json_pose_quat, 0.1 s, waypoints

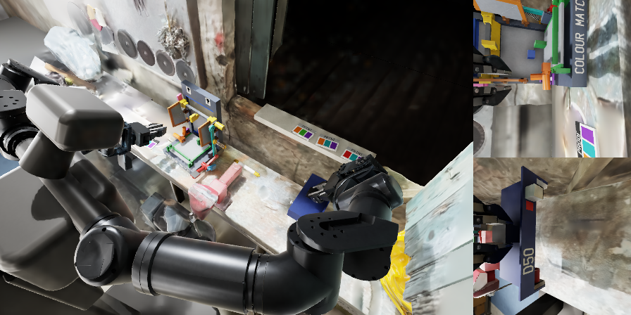R 486 -379 152, -4 50 -86, -100 -8 0, 26. L 361 217 142, 92 -1 -39, 1 100 -1, 17. Camera 12 -461 824, 48 41 -77, 65 -76 0
{"right": {"position": [0.486, -0.379, 0.152], "rotation": [0.177, -0.710, 0.655, 0.191], "gripper": 0.026}, "left": {"position": [0.361, 0.217, 0.142], "rotation": [0.551, 0.002, 0.834, -0.006], "gripper": 0.017}}

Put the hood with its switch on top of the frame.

{"right": {"position": [0.486, -0.374, 0.153], "rotation": [0.185, -0.709, 0.652, 0.194], "gripper": 0.009}, "left": {"position": [0.361, 0.217, 0.143], "rotation": [0.550, 0.003, 0.835, -0.006], "gripper": 0.018}}
